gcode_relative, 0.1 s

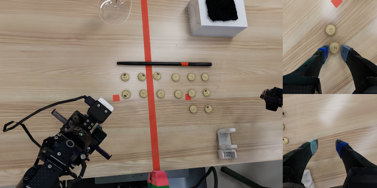R 275 -330 91, 48 -11 -87, -24 -97 0, 33. L 220 169 29, 36 -33 -87, -67 -74 0, 24. Camera 151 201 701, 20 -24 -95, -6 -97 23

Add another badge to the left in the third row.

T1 G91 G1 X0.0 Y0.0 Z0.0 A0.0 B0.0 C0.0 S32.9
T2 G91 G1 X0.0 Y-1.3 Z0.0 A-0.1 B0.0 C-0.4 S12.4
